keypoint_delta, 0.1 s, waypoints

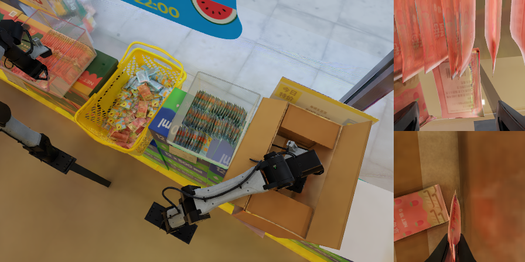R 298 817 154, 45 89 8, 81 -37 -46, 6. L -657 888 609, 7 99 9, 83 -1 -56, 65. Camera 1208, -1 93 37, 100 1 0

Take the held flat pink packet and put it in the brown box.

R501504502504498498496502502 L500501502504499500494500501
